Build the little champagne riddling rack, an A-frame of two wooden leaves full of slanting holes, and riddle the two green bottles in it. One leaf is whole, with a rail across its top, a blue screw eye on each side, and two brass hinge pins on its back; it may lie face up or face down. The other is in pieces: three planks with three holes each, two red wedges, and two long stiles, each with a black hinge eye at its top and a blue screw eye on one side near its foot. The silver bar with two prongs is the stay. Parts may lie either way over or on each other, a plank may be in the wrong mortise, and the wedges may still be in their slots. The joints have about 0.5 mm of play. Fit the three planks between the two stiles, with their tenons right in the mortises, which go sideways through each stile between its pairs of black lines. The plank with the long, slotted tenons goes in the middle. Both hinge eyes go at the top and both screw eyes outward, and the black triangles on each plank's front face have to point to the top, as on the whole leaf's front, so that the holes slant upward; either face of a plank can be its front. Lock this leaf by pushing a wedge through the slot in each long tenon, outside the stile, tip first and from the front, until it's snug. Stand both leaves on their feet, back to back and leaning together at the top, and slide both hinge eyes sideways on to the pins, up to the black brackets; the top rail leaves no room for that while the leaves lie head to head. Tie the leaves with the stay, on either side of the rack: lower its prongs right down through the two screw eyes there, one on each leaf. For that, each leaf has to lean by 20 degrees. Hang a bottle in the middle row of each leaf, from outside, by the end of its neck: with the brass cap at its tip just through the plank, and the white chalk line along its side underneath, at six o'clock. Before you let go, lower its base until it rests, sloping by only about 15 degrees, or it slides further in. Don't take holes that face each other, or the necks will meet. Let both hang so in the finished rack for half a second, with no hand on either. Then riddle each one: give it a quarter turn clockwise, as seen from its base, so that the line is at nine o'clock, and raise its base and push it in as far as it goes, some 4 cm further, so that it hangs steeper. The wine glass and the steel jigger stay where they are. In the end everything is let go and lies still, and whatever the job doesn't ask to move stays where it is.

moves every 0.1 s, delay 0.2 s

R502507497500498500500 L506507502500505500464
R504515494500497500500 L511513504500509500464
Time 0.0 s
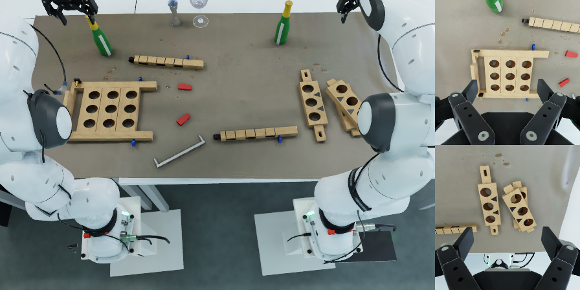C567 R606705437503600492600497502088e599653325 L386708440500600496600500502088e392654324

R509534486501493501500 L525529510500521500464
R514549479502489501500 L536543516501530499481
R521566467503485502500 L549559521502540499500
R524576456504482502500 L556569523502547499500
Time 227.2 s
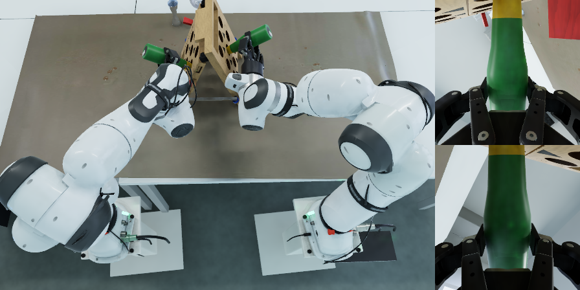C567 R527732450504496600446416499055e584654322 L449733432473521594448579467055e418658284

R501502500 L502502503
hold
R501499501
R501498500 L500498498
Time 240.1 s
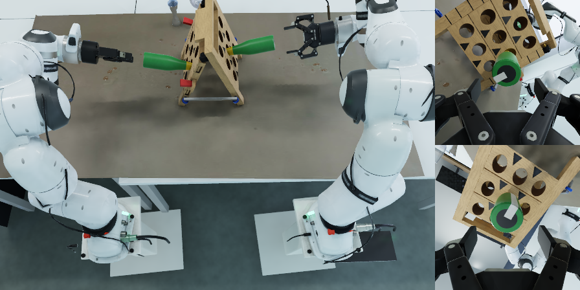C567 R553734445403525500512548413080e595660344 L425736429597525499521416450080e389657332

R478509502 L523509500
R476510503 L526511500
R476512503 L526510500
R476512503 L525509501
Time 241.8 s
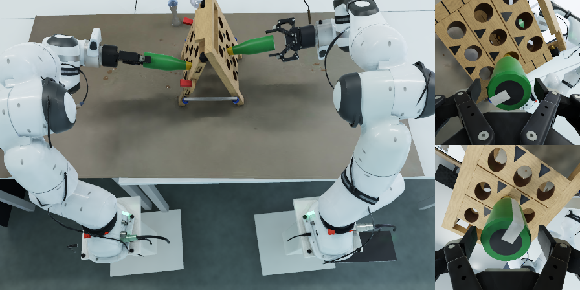C567 R538738445403524499513549414080e591661344 L440740429597523499519416449080e392657332

R501502502
R501501502
R501500502
R500499502
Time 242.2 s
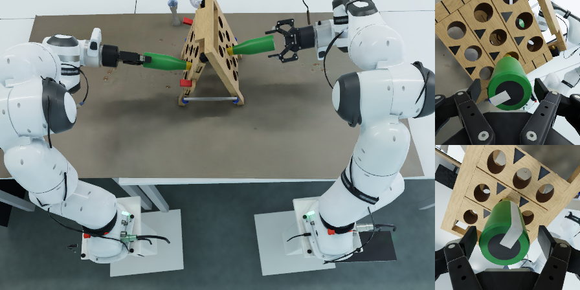C567 R538739445403524499513549414080e591661345 L440740429597523499519416449080e392657332

R500498501
hold
hold
hold
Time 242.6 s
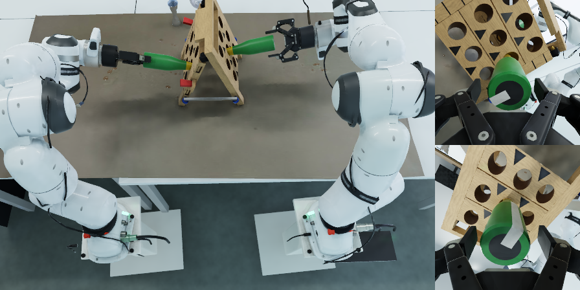C567 R538739446403525499513549414080e591661345 L440740429597523500519416449080e391657332

hold
hold
R500500499499500500460 L500500500500500499460
R500500499499500500460 L500500500500500499460
R500500499499500500460 L500500500500500499460
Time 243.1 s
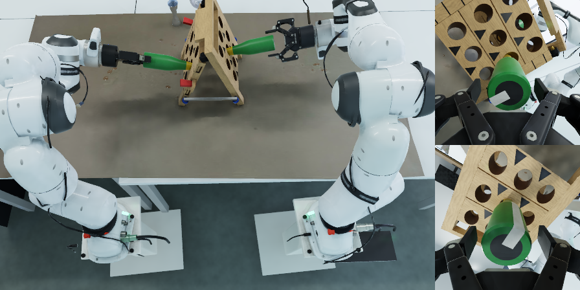C567 R538739446403525499513549414080e591661345 L440740429597523500519416449080e391657332

R500499499499500500460 L500500500500500499460
R500500499499500500460 L500501500500500500460
R500500499499500500460 L500501500500500500460
R500500499499500500460 L500501500500501500460
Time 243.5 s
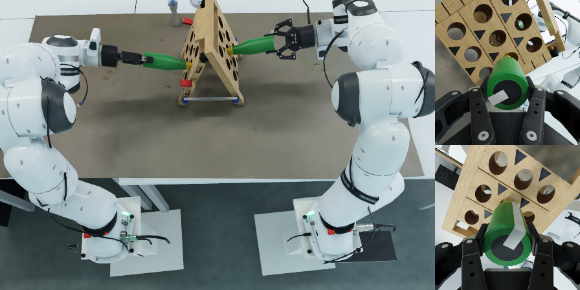C567 R538739446403525500513549414055e591661345 L440740429597522500519416449055e391657332

hold
hold
hold
hold
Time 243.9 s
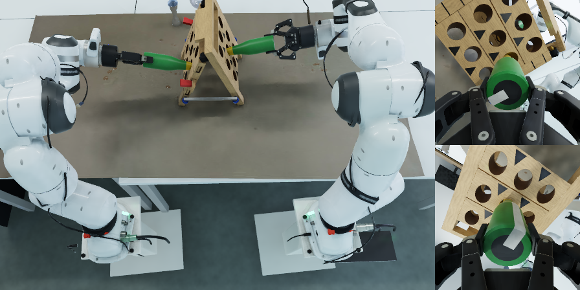C567 R538739446403525500513549414055e591661345 L440740429597522500519416449055e391657332

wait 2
R500498499500500498490 L501499500500500502490
R499496499500500496490 L501497500500500503490
R498492499497501493490 L503493500503502507490
R496488499494503489490 L504489499507503511490
R495484498485506486490 L506484499517506515490
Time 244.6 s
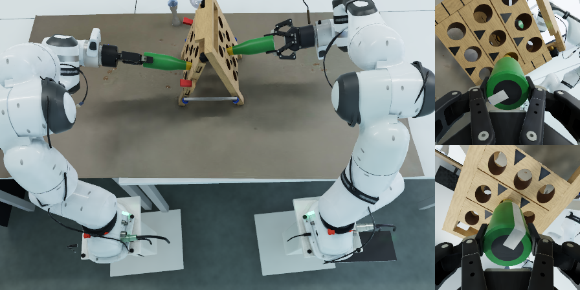C567 R537739446403525499513547413055e591661344 L440740429597523500519416449055e391656331

R495481497478509484490 L506481499525509517490
R496480497470514484490 L507481499534512517490
R497480497465517485490 L507481499539515517490
R498480496462520486490 L507482499542518516490
